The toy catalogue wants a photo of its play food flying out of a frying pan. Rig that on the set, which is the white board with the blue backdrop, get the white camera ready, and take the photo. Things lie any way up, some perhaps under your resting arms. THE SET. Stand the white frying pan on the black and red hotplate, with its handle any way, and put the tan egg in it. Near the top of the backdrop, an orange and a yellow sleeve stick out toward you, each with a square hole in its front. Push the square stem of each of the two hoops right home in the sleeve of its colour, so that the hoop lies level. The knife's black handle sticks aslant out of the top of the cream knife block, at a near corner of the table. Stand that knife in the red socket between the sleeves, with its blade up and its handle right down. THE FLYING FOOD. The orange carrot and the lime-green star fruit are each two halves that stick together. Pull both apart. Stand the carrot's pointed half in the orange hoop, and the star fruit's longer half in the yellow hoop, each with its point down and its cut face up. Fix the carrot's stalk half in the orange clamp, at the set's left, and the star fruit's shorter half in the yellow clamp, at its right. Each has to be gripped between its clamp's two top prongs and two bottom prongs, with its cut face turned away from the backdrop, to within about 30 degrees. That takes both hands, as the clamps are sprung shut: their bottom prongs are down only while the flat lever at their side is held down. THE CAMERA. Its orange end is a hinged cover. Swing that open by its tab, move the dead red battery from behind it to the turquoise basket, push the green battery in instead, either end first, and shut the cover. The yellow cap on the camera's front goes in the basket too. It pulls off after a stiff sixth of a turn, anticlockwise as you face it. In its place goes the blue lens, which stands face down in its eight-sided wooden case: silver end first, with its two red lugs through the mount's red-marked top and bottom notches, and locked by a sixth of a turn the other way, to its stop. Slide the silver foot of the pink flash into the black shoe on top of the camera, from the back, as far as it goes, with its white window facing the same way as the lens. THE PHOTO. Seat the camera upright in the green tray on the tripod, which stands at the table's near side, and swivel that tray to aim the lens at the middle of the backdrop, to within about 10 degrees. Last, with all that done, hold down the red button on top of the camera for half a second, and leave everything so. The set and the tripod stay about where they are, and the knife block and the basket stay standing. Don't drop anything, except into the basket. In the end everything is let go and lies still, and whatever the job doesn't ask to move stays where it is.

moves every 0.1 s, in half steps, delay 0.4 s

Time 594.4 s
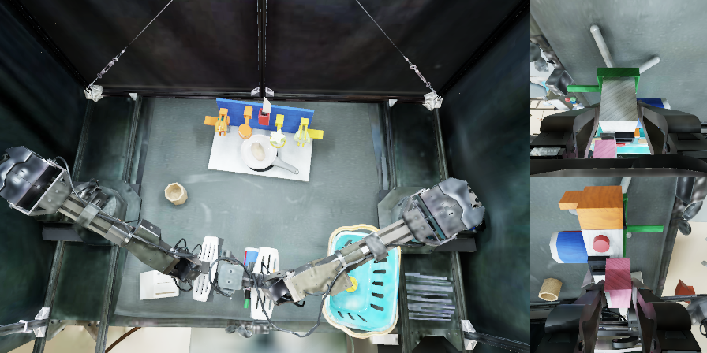C573 R491716246453588505486499401023 L486731251557582492485501401040

R500500500500500500490 L494526510502496508490
R500500500 L494524508501496506490
L494526508502496508490
R501502504 L494526508502498508490
R501502504 L494526508502498508490
R501502504 L494526508502496508490
L494526510502496508490
R501502504 L494524510501496506490
R501502504 L496524507501496506490
L494526508502496508490
R501502504 L494526508502496508490
L494526508502496508490
L494524508501496506490
L496524507501496506490
L494526508502496508490
R500502500 L494524508502496508490
R499500496 L494526508502496508490
R499500496496498499490 L494526508502496508490
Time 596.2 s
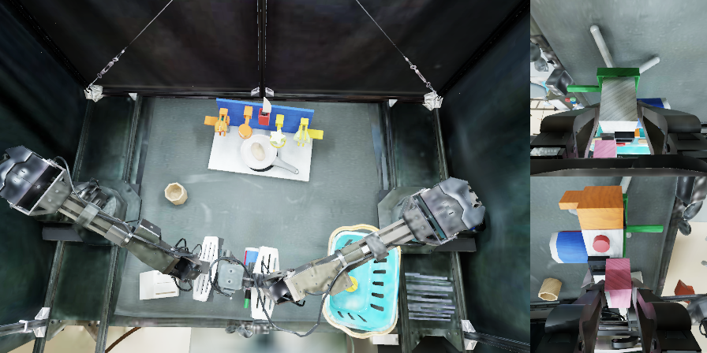C573 R491716246453588505486499401023 L486731251557582492485501401040

R500500494492496500490 L494526508502496508490
R499502496492496500490 L494526508502496508490
R499498494494498501490 L496524509501496506490
R500498494 L494526508502496508490
R499496494 L494526508502496508490
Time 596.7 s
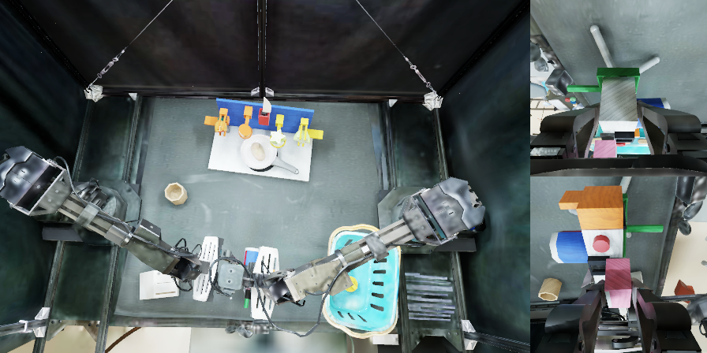C573 R491716246453588504487498401023 L486731251557582492485501401040

R499496494 L494526508502496508490
R499496494 L494526508502496508490
R500496494 L494526508502496508490
R500496494 L494524508501496506490
